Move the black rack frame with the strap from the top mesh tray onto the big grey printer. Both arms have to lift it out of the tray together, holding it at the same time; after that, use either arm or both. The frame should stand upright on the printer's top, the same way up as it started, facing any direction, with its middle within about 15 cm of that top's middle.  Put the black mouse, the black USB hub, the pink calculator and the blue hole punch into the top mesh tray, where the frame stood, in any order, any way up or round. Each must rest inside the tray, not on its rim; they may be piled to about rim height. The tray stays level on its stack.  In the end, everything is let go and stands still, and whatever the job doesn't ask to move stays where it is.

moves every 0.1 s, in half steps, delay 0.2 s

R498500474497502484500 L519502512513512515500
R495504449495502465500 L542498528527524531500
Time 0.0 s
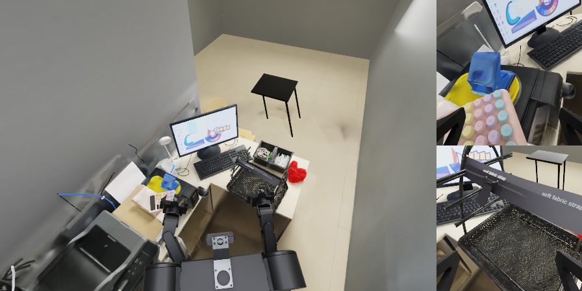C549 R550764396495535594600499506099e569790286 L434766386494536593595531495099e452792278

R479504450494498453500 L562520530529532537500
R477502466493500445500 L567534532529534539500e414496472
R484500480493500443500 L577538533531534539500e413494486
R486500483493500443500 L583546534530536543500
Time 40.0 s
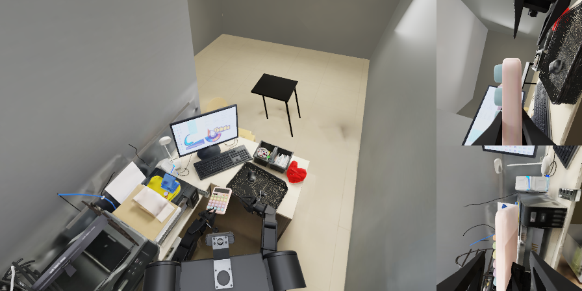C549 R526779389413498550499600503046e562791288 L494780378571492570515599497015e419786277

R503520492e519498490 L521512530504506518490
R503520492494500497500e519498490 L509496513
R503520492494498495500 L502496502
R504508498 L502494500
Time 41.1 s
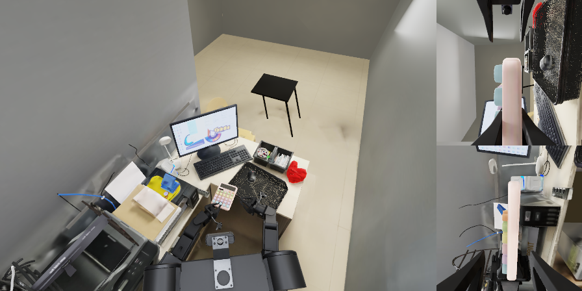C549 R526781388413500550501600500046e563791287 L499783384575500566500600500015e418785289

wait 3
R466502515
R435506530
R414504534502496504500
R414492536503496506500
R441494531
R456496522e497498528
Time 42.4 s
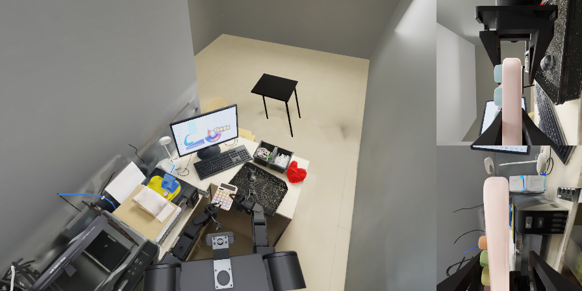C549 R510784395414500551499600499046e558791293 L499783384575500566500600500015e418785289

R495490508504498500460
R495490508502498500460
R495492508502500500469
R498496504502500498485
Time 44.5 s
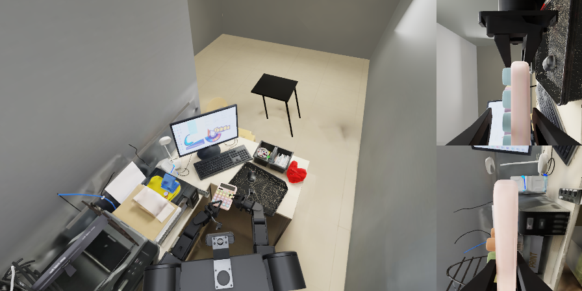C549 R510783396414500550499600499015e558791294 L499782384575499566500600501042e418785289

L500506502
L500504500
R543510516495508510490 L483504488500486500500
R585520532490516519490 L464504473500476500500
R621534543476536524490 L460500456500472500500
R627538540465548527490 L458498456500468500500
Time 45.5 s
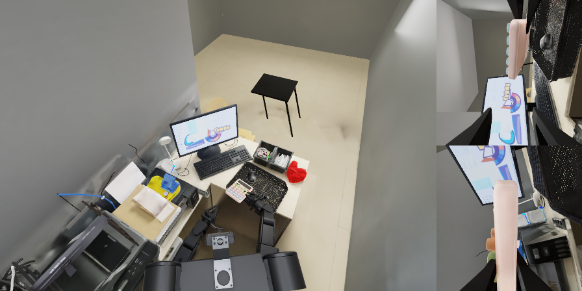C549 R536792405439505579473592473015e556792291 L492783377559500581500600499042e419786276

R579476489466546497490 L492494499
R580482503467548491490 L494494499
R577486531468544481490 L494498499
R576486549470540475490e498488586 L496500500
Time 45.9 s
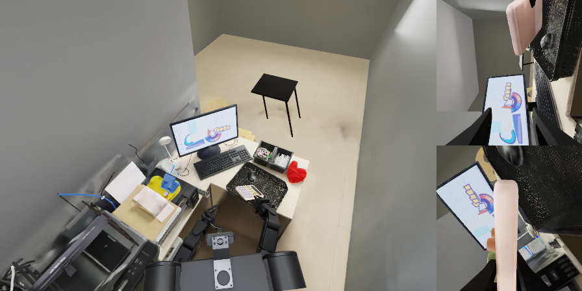C549 R552795402468536588464581454015e551792291 L492782378558500581500600500042e419786276

R570500565469536467490e513482598
R566522572465530461490
R551542579465522463490
R541554576465520467490
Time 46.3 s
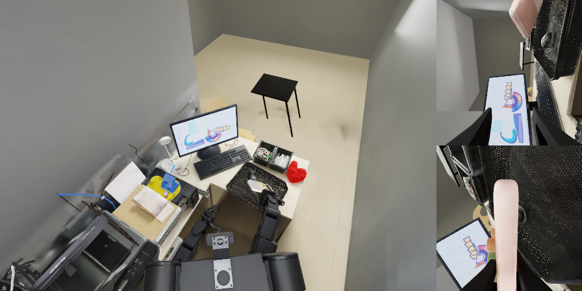C549 R566793412502556583468579447015e549789305 L491782378558500581500600500042e418786276

R535562559468516473490
R526564545476512480490
R516564522483508486490
R507562509486502495490
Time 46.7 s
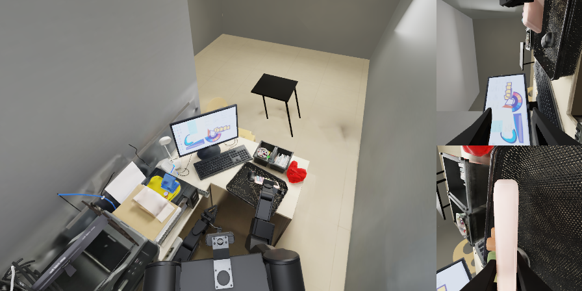C549 R576802427531568566478573435015e551783323 L491782378558500581500600501042e418786276

R505548490492502499515
R506534480496502500515
R501540464498502500526
R495556447496502502515
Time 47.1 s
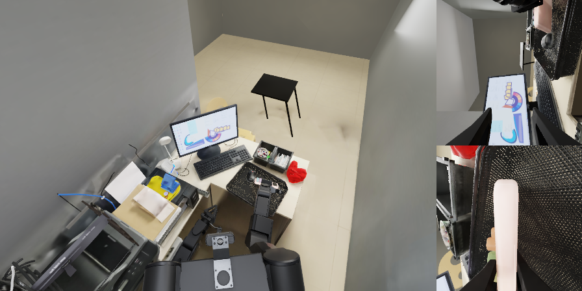C549 R576808429533569564480571433027e551782324 L491782378558500581500600501042e418786276

R491564441492502501515e503526446
R490548453496502502509e504520454
R494518461500494500505 L470484481508492479500
R494502457500488500500 L441470462518486457500
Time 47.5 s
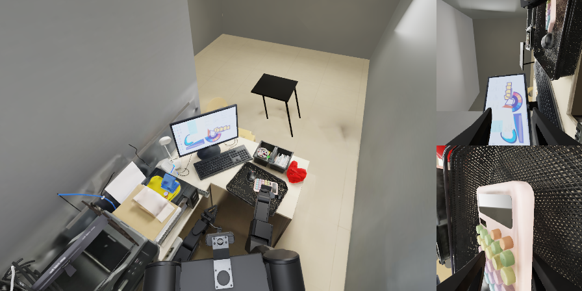C549 R574818421533571562479569431049e551785318 L491782378558500581500600501042e418786273

R493496449500482498500 L420488452513482447500
R497494445500478498500 L420498456507482442500
R503468450500476498500 L416494476506480440500
R506436462500474496500 L423488483504482438500
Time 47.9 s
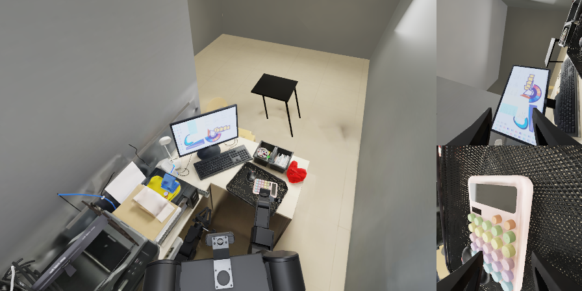C549 R571816414524571566487570429049e556787312 L476771370543467584536592518042e420786263

R481418492507470487500 L430488496500486438509
R451424508512466479500 L430488501496488435509
R416470514513452473500 L432484514494490435512
R406498519513444469500 L438478518494494435508
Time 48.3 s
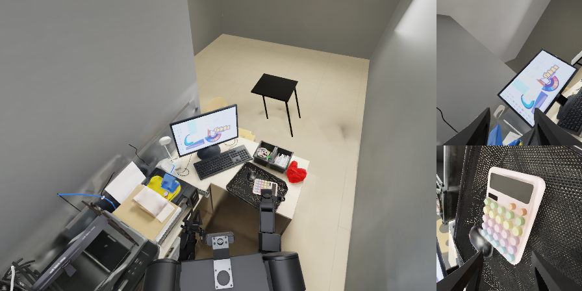C549 R567803413515568572507572431049e566787309 L459768368514452587572565524050e424787256

R415524510507444465506 L443472531492498437510
R415530510507444465506 L442472541488498437507e528510519
R405532505507442465506 L443468549488498437510e531514531
R403520505509442465500 L445466555488496435508
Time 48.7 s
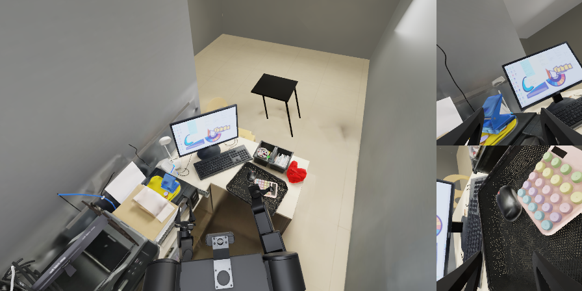C549 R546799419496556583548574453054e576783313 L445767374491463592594528521062e428788258

R403504505511444467500e522474542 L451472556488496439511
R401500505513444469500e512474545 L452476558486492438507
R396506498511444471505 L461482557482488438510
R402512495511444467505 L467482557480486438507
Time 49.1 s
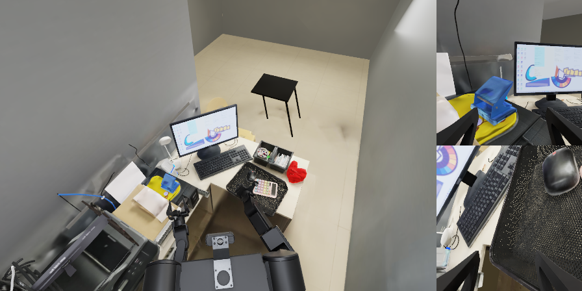C549 R523798420472549582577563488057e581777321 L433765385474485595596486524074e434790267

R408524495513446465500 L473486556477484442510
R410540494512448461500 L475488556475482443508
R414564492510450459500 L483496557471480445507
R414574492512452459500e453478554 L486502559467478449500e517468636
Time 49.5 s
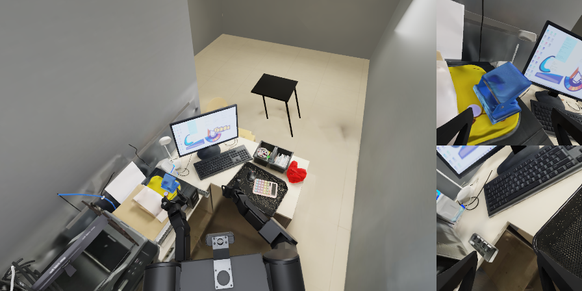C549 R501798419451549572586542530061e580771333 L425765395463519591578454542085e442790286

R417590490512456457500e435484548 L496514560464478450500e500458635
R413598486510458461500 L500514560462480460500
R433592490509466465500 L509518553467486467500
R458582498507476469500 L512520545470488473500
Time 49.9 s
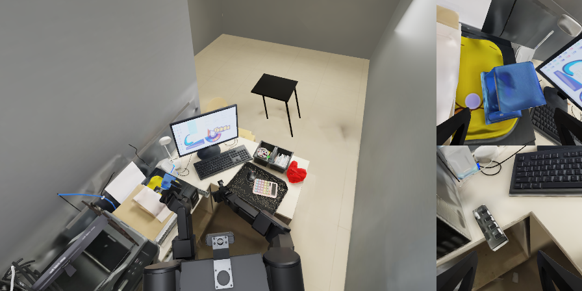C549 R485809417443555561579515560061e573766342 L421766403459551576552445565088e446785307

R486554499502490482500 L514522523481494484500e486472545
R500528500499500492500 L517520516493502493500e485490515
R504510498 L505506507496504504500
R506510499 L502508502
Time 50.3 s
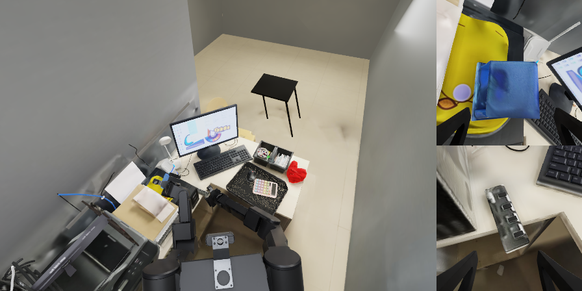C549 R476820416443562555569500572061e562763349 L422766410464567565539447575088e445778322

R504508498 L504510502
R504508498 L506510503
R504508498 L504506502
R502508498 L504504500
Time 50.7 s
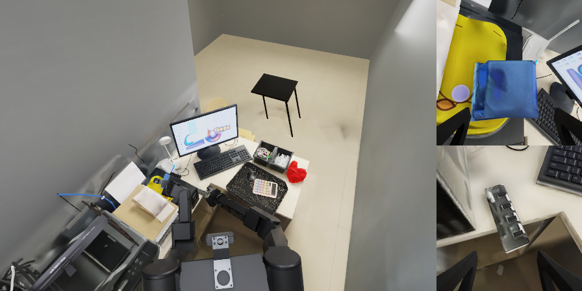C549 R476821416444562555569499572061e562763349 L422767410463567564539448576088e444778323

R502506498
R500504496
R498502496
hold
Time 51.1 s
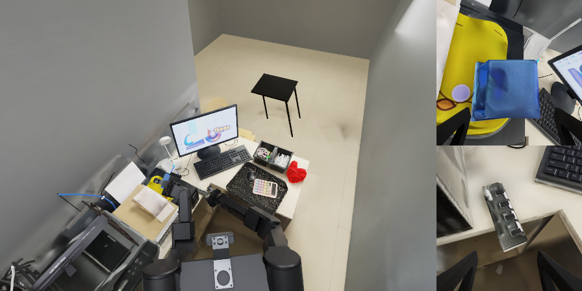C549 R476821417444562555570499572061e561763349 L422767410463567564539448576088e444778323

R483518514500500502506 L492520519
R467536529500498502506 L482538541
R463542535 L478550538
R472528542 L477542534
R491524535 L485524527e481490512
R502524526496504496500 L488518519e475490510
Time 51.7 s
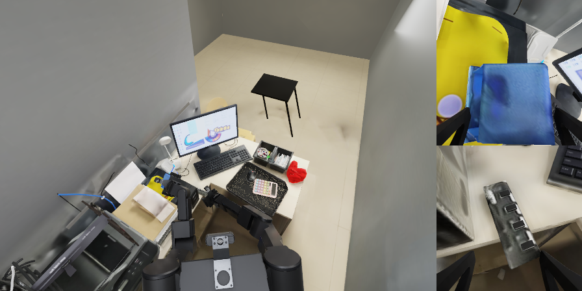C549 R468827421442561554568500573067e550761351 L419776417463567564540449576088e443777323

R505514514 L485502509
R505500511 L492498503
R499492508502502502460 L496498502502500500460
R497490508502502502460 L498498502502500500460
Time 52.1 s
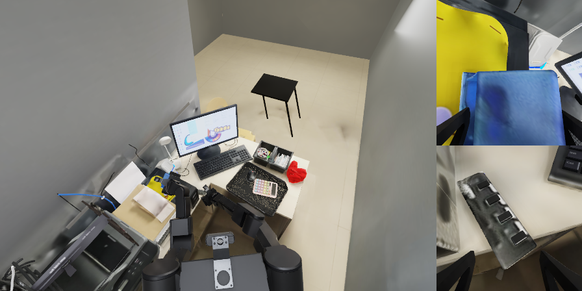C549 R469831423444563554569500573067e543759353 L418778419463568563539449577088e441776324

R497492506500500502460 L498500500500500498460
R498492504500500502469 L500500500500500498460
R499492506502502502484 L498502500500500498460
R500496504 L500500500500500500460
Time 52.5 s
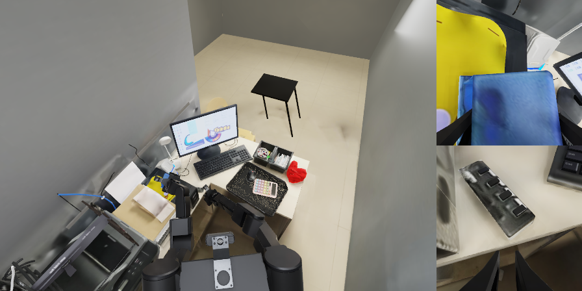C549 R468831424443563554569500572000e543759353 L418778419463567564540449576073e441776325

hold
hold
hold
hold
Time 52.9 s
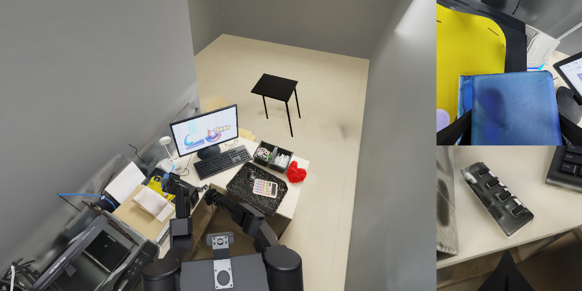C549 R468831424443562554569500572000e544758353 L418778419463567564540449576073e441776325

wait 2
R506482499 L502486500
R510466497 L506474499
R513446491 L510456501
R515440487 L510440503504500502460
R503462486 L503442508508500503460e478482520
R494490483497496506500 L497452512510502505460e481486512
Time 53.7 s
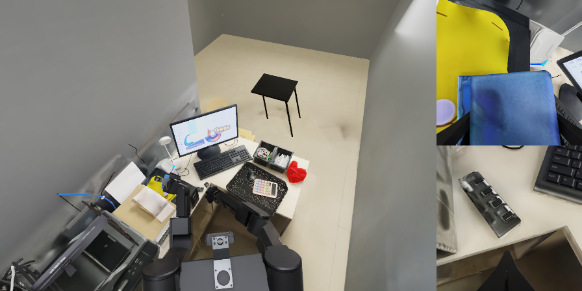C549 R472822425446563555570498571000e550758354 L420776417465572560537452579070e440775326

R494508483 L493468505508502505490
R497508488 L496478504506500503490
R497508488 L498478504506500503490
R497508488 L500480504506500503490
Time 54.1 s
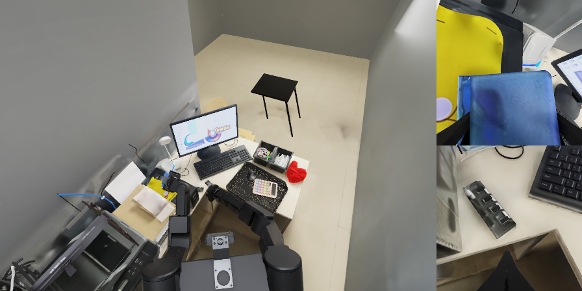C549 R473820425444562555569499572000e554758354 L420773418465570562538451578070e438773328

R497506490 L500482504
R499504494 L500486504
L500490502
L500494502
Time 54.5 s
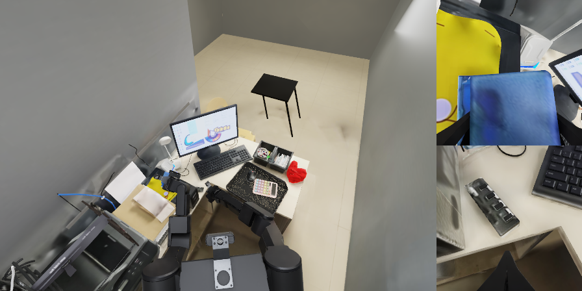C549 R472821424444562554569500572000e554759353 L420771418464569563538449577070e438773328

hold
hold
hold
hold
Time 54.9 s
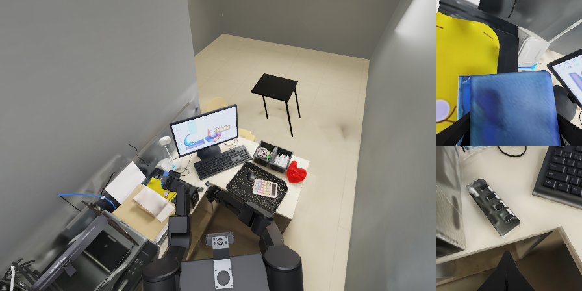C549 R472821423444562554569500572000e558761351 L419770419464568563539449577070e438773328

hold
R533494471502504500522 L529482471501492514490
R566488440502510500522 L558464443499486528490
R592492416502508500534 L604466439505498531490
R592492416504508502520 L628478446507506531490e592534462
R572482418507506507522 L637502452505514529490e591540448
R570484418509506509514 L640510465508522525490
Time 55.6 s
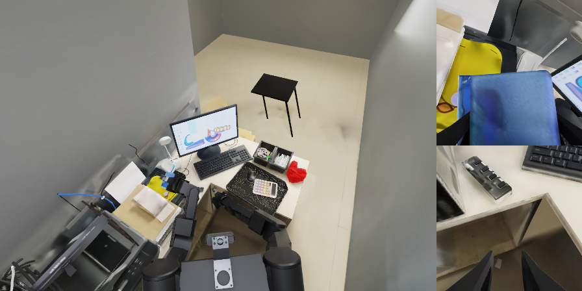C549 R486821412449563558575500566033e571765343 L428759409443554562543456579070e442774327

R576496417509508507517e583524409 L636514483509534529490
R588506420508510505511e581518405 L629516490509540529490
R586506422507510507515 L628524504509546529490
R585504424510510505510 L621532511510550525490
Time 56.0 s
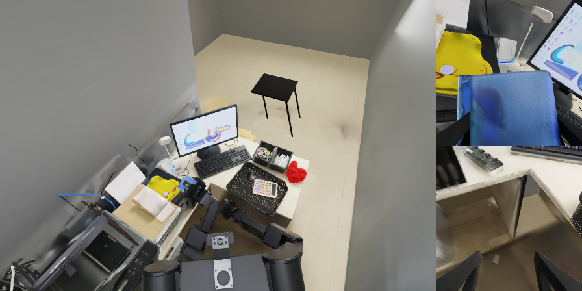C549 R504821394451557566580500560060e591770325 L459760404447535577568463563070e453780319

R589504426510510505515 L613538517510552527490
R588508422508510505511 L610546524506556523490
R555504453504506500506 L606550528506556523490
R519498486 L600560531504554520490
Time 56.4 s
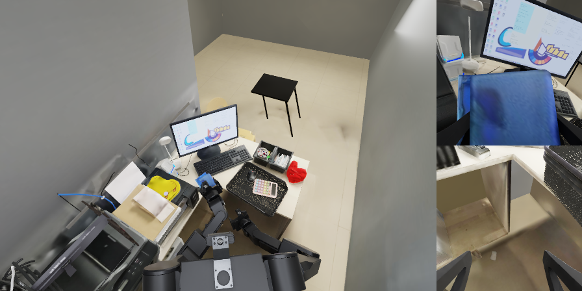C549 R522823379454550573584500554079e603770310 L485762410479518596592472526070e450781317

R495486512 L597566535504554520490
R493488511 L597564539504554520490
R495490512 L592556547502554518490
R495490512 L592556549500554518490
